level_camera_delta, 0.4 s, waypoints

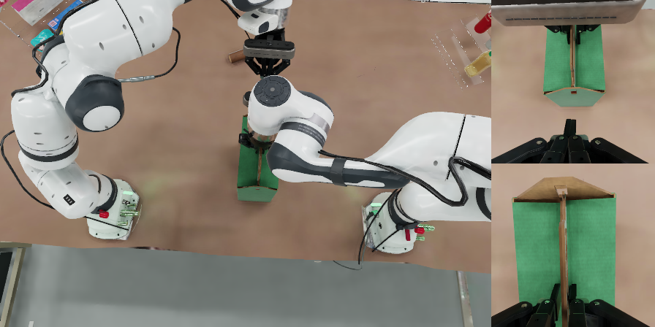R 52 841 276, 0 100 0, 100 0 -7, 14. L 66 762 458, -2 91 -42, -100 1 7, 0. Camera 1114, 1 96 26, 100 -1 0

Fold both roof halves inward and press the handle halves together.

R500498500500500500493 L500500500500500500501
